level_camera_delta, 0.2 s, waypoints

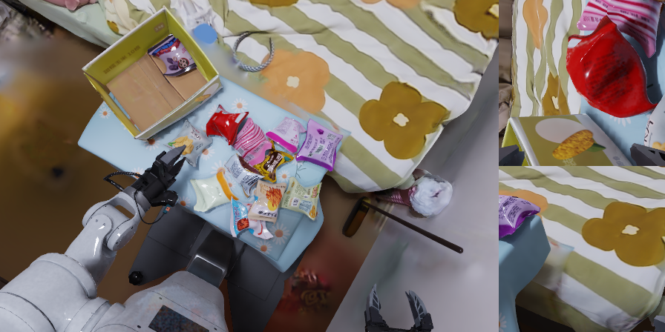R 338 794 -266, 9 58 81, 99 1 -12, 79. L -182 880 73, 55 48 68, -19 87 -46, 54. Camera 1039, 0 100 5, 100 0 0

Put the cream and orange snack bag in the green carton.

L501568347496524496501
